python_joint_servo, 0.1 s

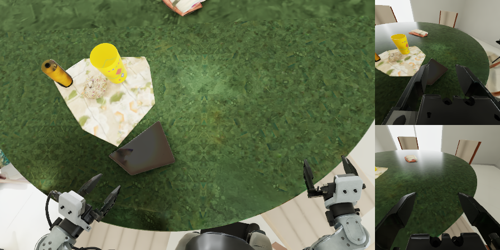R joints -27 -8 -32 -50 -24 72 67, 308 -204 160, 93 27 -26, 27 -96 -2, 82. L joints 9 45 94 -42 -33 82 -82, 157 293 215, 89 -34 -30, -34 -94 6, 52. Camera 145 24 866, 27 16 -95, 19 -97 -11
right.servo_j([-0.472, -0.132, -0.555, -0.868, -0.423, 1.256, 1.167])
right.gripper.move(0.082)
left.servo_j([0.162, 0.777, 1.638, -0.735, -0.570, 1.430, -1.439])
left.gripper.move(0.052)

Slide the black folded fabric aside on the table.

left.servo_j([0.211, 0.755, 1.569, -0.693, -0.559, 1.314, -1.408])
left.gripper.move(0.050)
